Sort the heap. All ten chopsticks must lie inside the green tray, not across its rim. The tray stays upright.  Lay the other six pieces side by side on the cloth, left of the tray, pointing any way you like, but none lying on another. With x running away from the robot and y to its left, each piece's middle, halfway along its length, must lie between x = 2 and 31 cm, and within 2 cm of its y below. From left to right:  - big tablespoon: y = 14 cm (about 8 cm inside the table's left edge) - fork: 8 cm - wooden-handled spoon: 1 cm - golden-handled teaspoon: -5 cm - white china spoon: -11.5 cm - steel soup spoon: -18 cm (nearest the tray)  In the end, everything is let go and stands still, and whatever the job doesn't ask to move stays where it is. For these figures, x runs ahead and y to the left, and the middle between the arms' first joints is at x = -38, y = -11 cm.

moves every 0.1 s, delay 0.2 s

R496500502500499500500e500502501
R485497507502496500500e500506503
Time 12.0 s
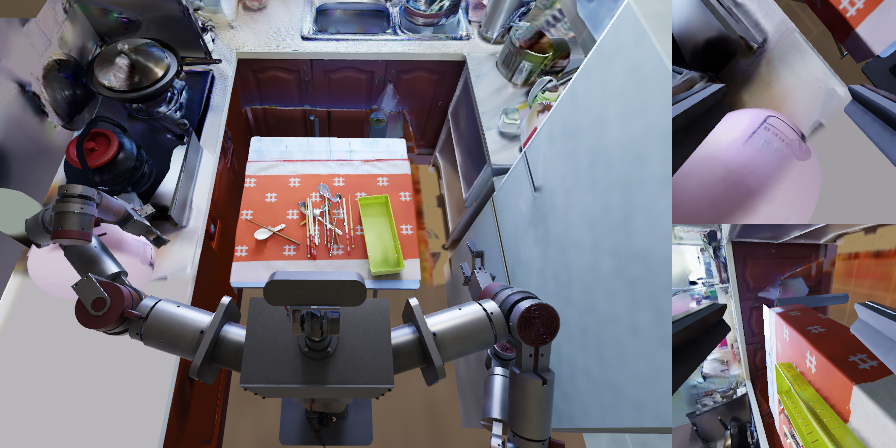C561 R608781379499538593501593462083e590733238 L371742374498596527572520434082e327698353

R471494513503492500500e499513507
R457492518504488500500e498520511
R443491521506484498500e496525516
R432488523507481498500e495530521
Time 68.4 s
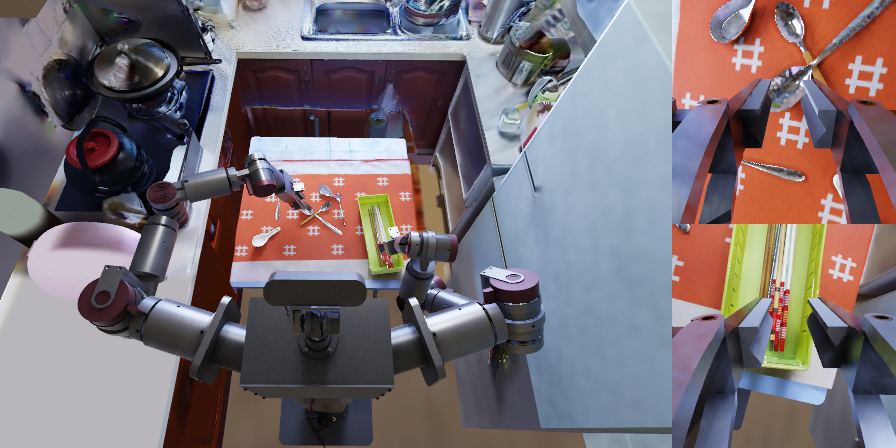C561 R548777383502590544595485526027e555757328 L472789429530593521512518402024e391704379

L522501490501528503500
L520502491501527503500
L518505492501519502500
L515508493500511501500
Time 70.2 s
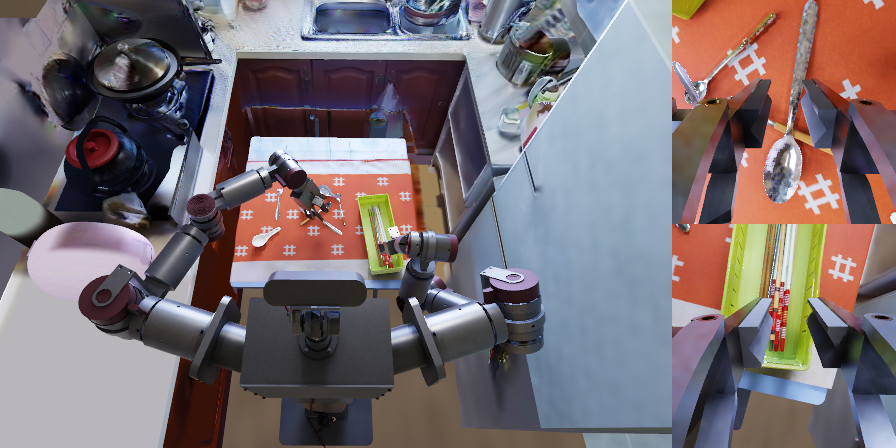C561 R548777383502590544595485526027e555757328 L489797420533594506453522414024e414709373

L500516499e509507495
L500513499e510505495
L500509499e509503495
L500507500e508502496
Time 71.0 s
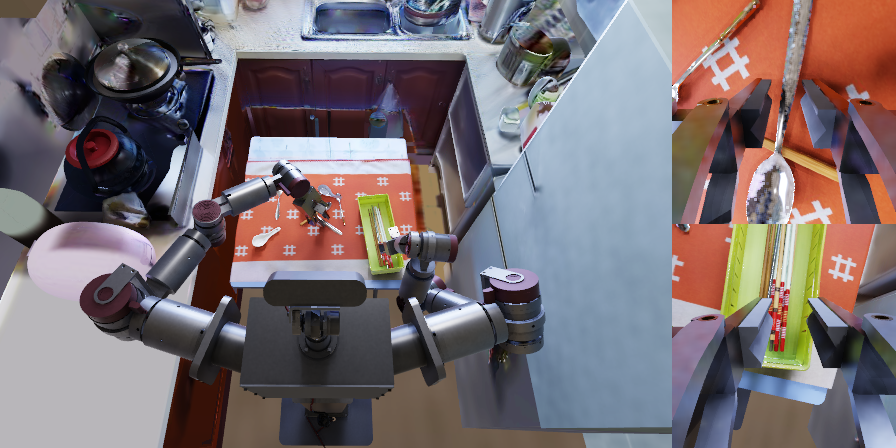C561 R548777383502590544595485526027e555757328 L490805419532595506453521414022e416713371

hold
hold
L500500501500500500479
L500500501500500500479
L501500499499500500490
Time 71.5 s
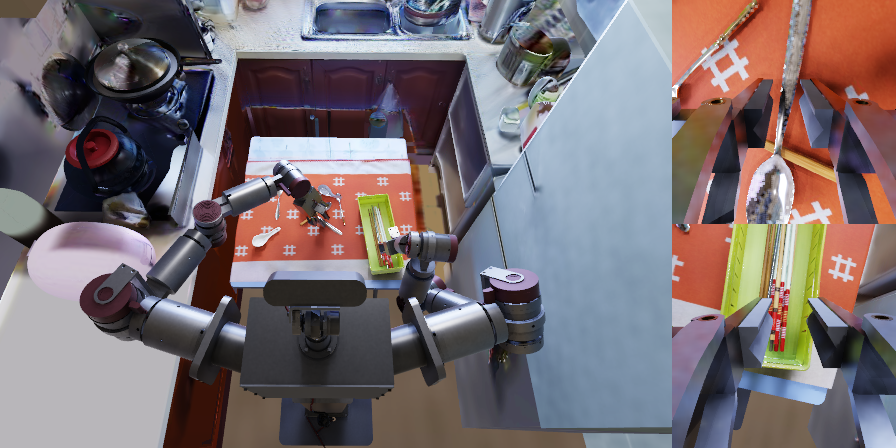C561 R548777383502590544595485526027e555757328 L490805419532595506453522415016e417713371

L501500500500500500491
L501495499500499500491e496496503
L499489500
L498477502
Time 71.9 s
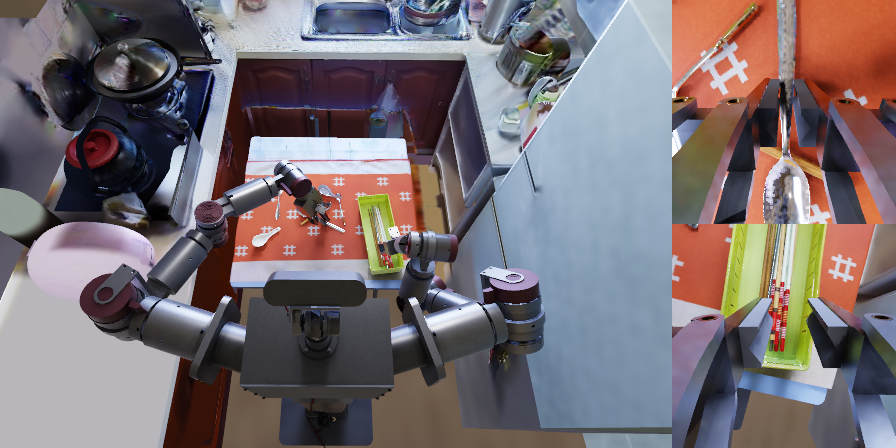C561 R548777383502590544595485526027e555757328 L490805418532595506453521414010e417712371

L500467502
L500467503
L500472502
L500484502
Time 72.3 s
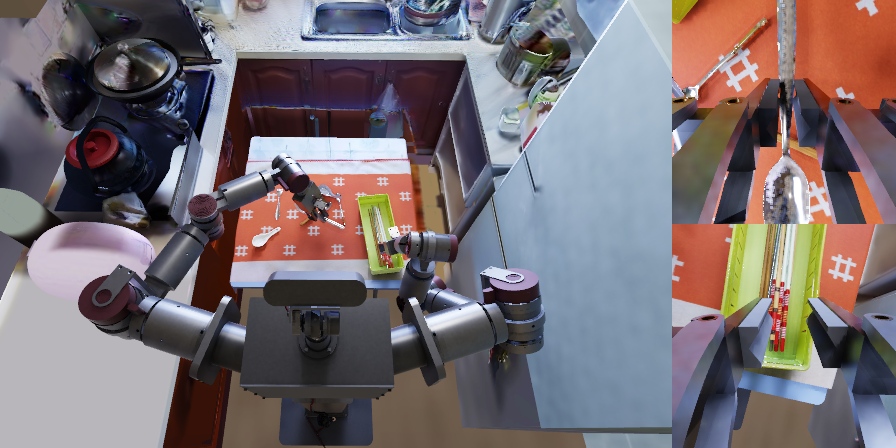C561 R548777383502590544595485526027e555757328 L489796418531595506453520414010e415707373

L500494502
hold
hold
L495500503500495500491
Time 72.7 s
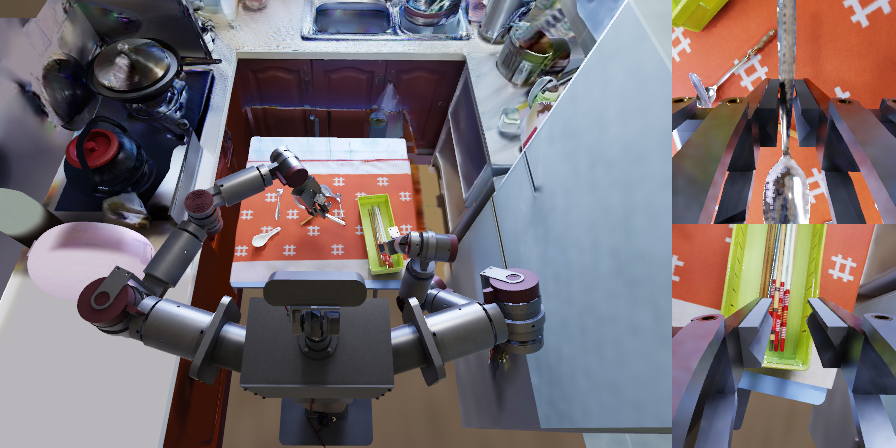C561 R548777383502590544595485526027e555757328 L490790419531595506453521414010e413704374

L489500506500489499491
L478500513500481500491
L470500517500475500491
L467499518501472500491
L465499520502470501491
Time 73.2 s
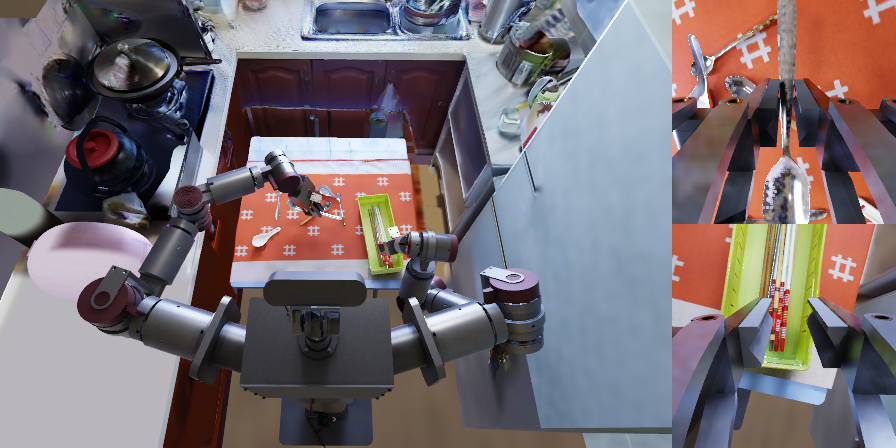C561 R548777383502590544595485526027e555757328 L484791421530595511475519405010e405703376

L465499520502471501491
L466498519501471500491
L466498518500470500491
L465499518501470501491
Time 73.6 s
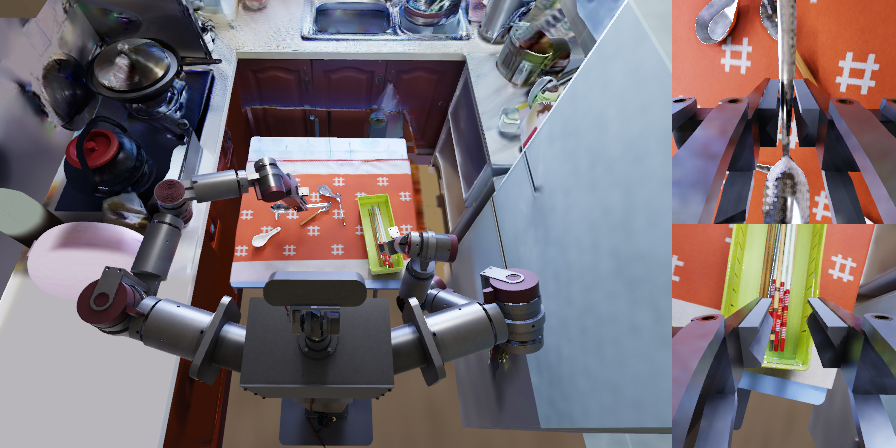C561 R548777383502590544595485526027e555757328 L472791427523595523514520403010e395700379

L466499518501470501491
L467499517500470501491
L467499516500470501491
L467499517501470501491
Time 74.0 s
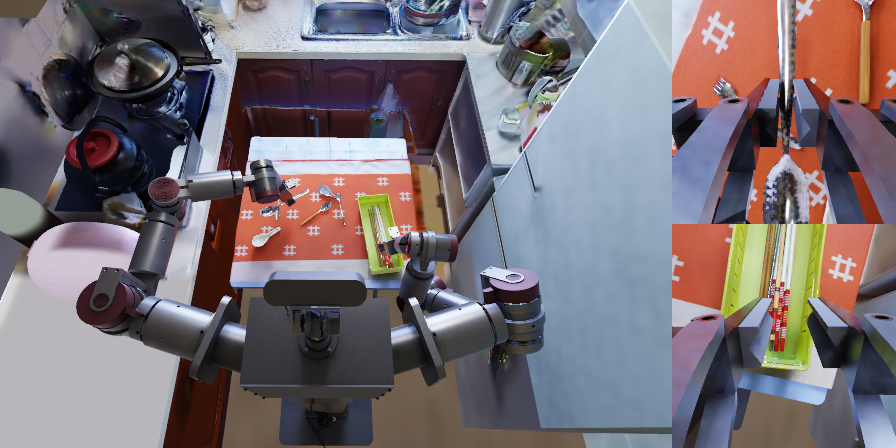C561 R548777383502590544595485526027e555757328 L457790434509595531561520423010e393699379

L468499516500470501491
L468499516500470500491
L470500514500470500491
L470501513500470501491
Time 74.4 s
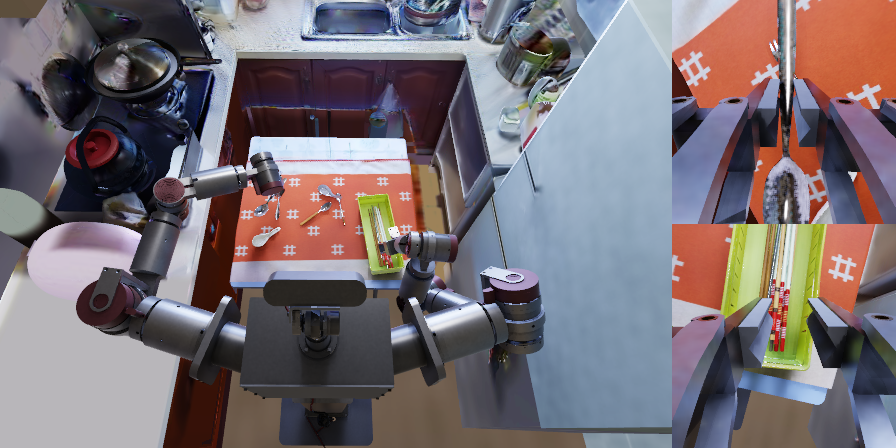C561 R548777383502590544595485526027e555757328 L443790442493594532589521459010e396699379

L479507509500478500491
L487513506500485500491
L493524503500493500491
L499532499
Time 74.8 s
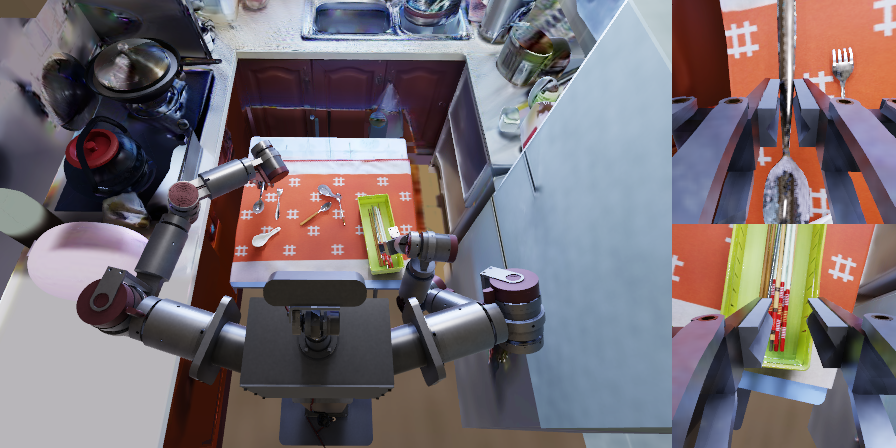C561 R548777383502590544595485526027e555757328 L432791448481594528598521495010e404701377

L499529499e510521495
L499523499e513518493
L501516498e512512494
L500510499e511507495
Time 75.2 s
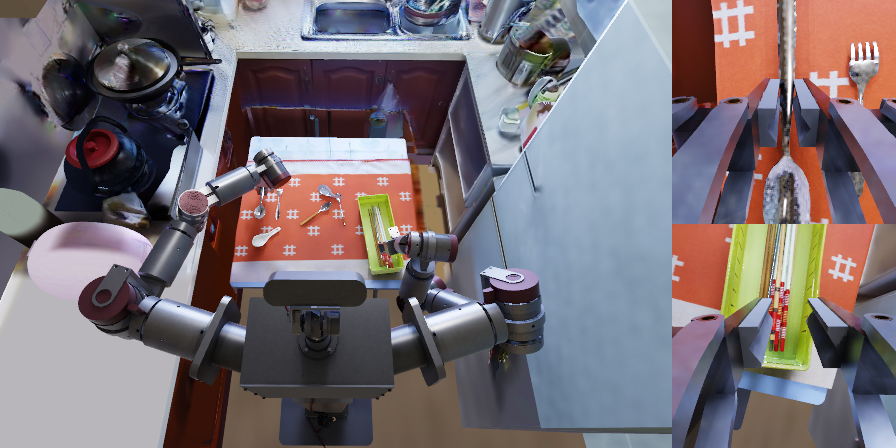C561 R548777383502590544595485526027e555757328 L431802449481594527598521499010e407708375

L500505499499500500514e509503496
L500501500499500500514e508501497
L501500500500499500512
hold
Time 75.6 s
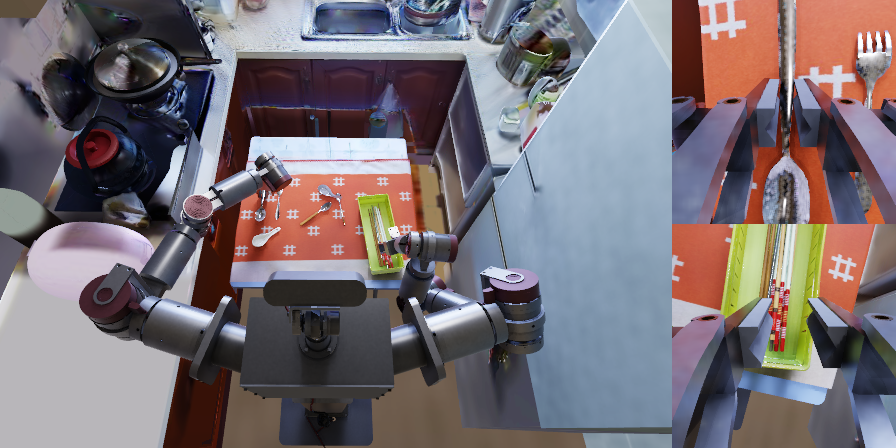C561 R548777383502590544595485526027e555757328 L430805448480594527598521499016e409711374

hold
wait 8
L500489500
L500478500
L500463501
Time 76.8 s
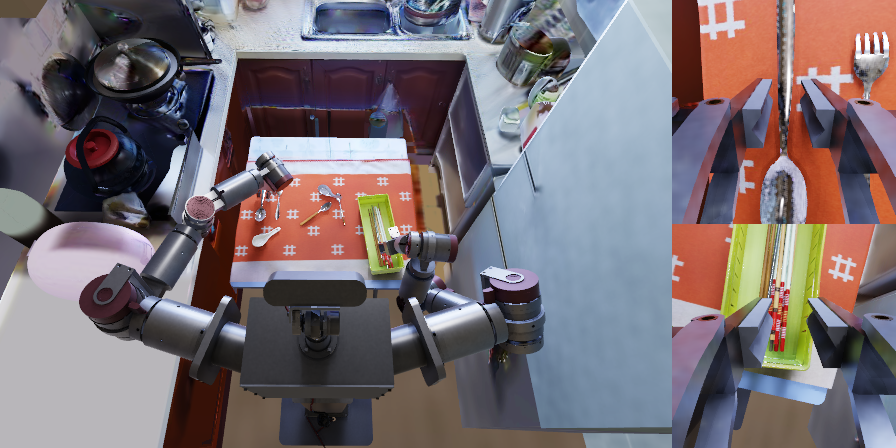C561 R548777383502590544595485526027e555757328 L431805448480594526598521499022e410710374

L501455501
L512466495501507498500
L523481489500514496500
L534493480500522494500
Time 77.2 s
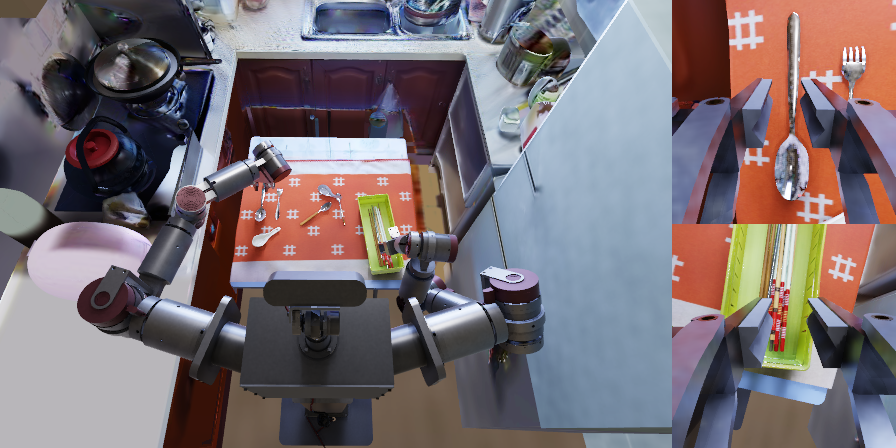C561 R548777383502590544595485526027e555757328 L432791447481594527598520497022e406703376

L547499472500527493500
L551501468500529492500
L553502468500530491500
L550503469499529492500
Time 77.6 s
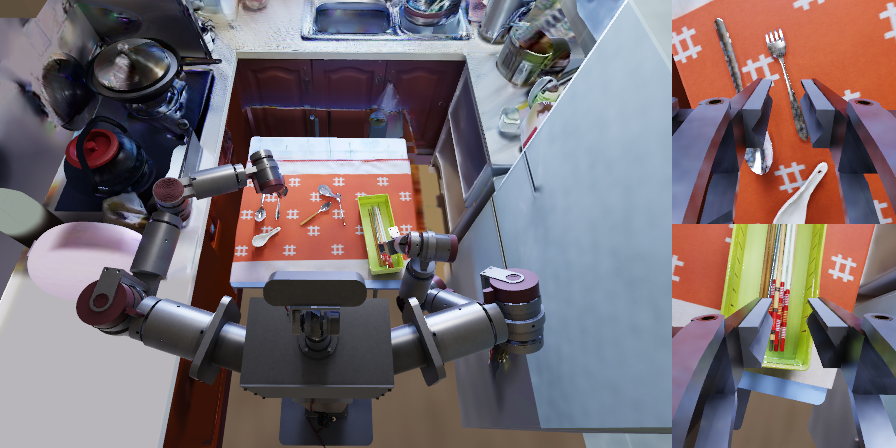C561 R548777383502590544595485526027e555757328 L449788437499595530593512464022e395699379

L549503468499527492500
L535509477499518494500
L521515486500511497500
L509520493500505499500
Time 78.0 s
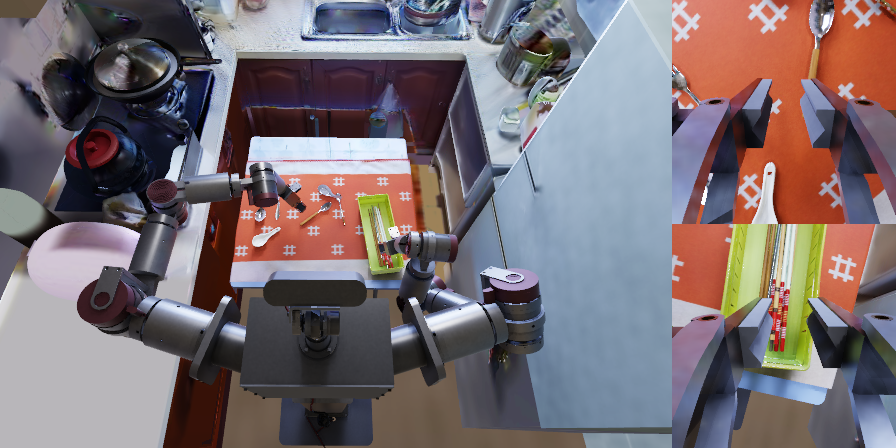C561 R548777383502590544595485526027e555757328 L470789424522594525571502429022e391702379

L502522497
L500514498
L500505499
hold
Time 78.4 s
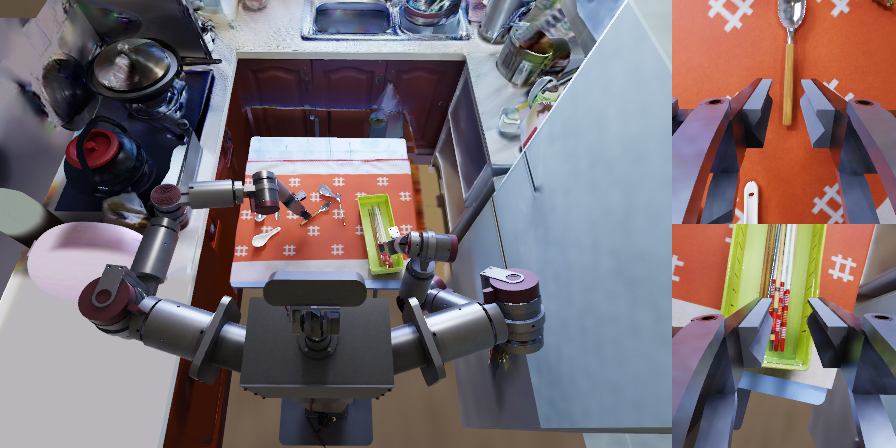C561 R548777383502590544595485526027e555757328 L474797421525594523566501425022e391706379

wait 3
L507500505
L514500510
L516505509
L514510507
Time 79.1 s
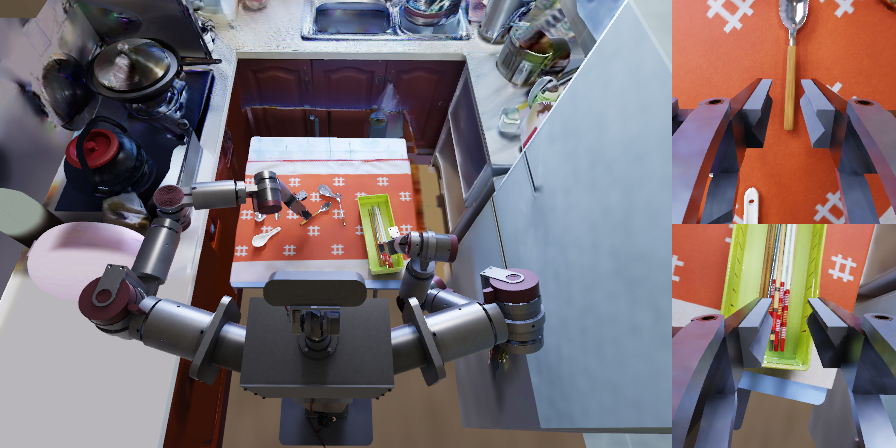C561 R548777383502590544595485526027e555757328 L475798423525594523566501425022e393707378

L508514503
L503517499
L500514499
L500512499
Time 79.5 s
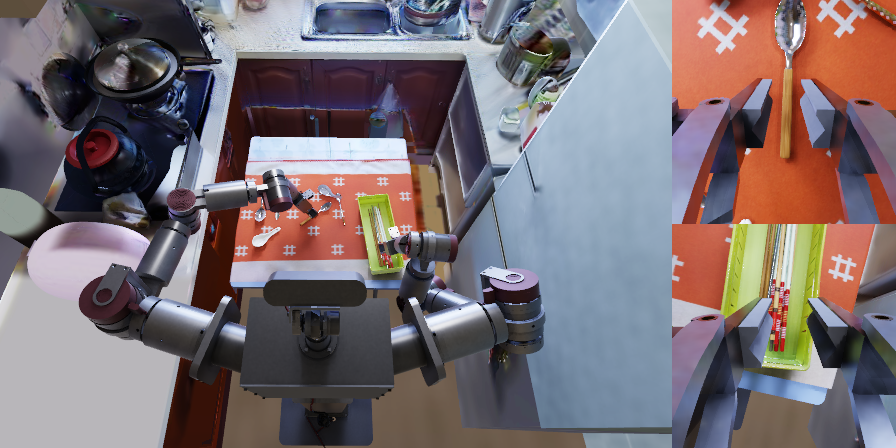C561 R548777383502590544595485526027e555757328 L480801426525594523566501425022e400709377

L500508500
L500506500
L500503500499500500492
L500501500499500500492
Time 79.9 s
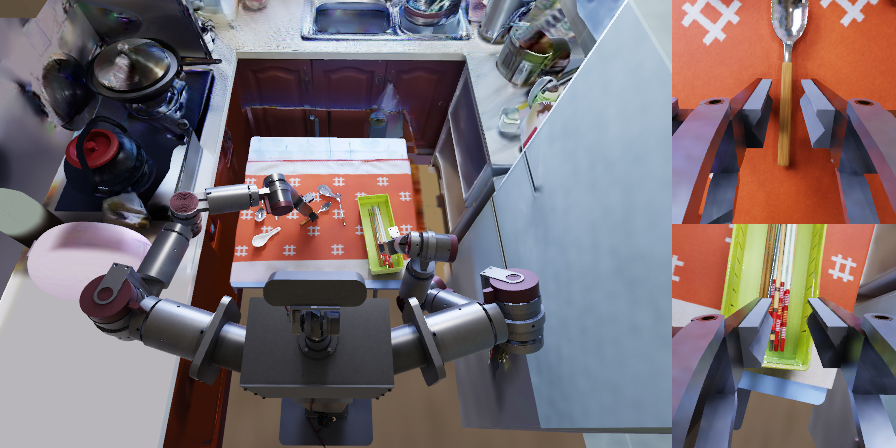C561 R548777383502590544595485526027e555757328 L480805425525594523566501425022e400711377

L500500499500500500480
L500500499500500500484
L500500500500500500492
L500500500500500500492
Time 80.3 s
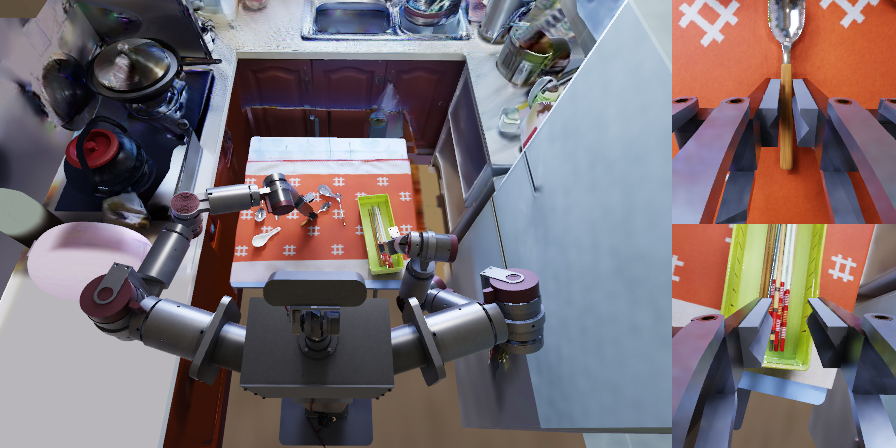C561 R548777383502590544595485526027e555757328 L480806426526594523566500425009e401711377

L499494500500500500492
L500488500
L500477500
L500467501
